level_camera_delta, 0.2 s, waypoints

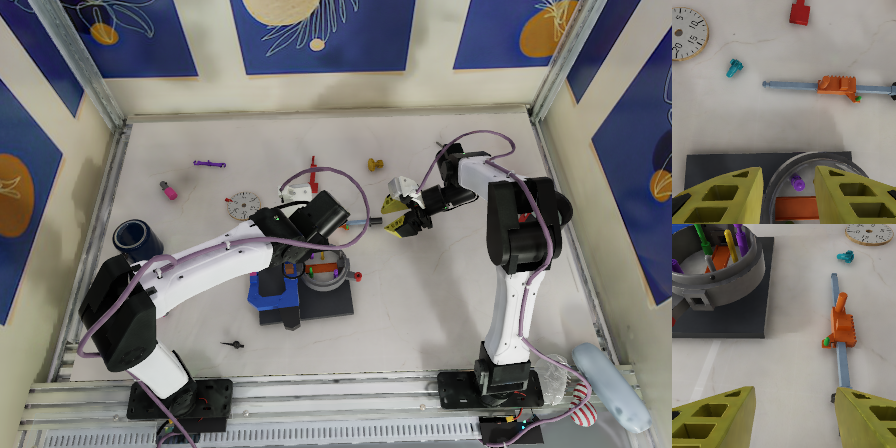R 105 887 533, -86 49 -13, -14 2 99, 39. L -75 820 466, -2 80 60, 99 -6 11, 26. Camera 977, -1 86 51, 100 1 0

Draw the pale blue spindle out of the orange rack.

R513533539502509488501 L512524512479506503501
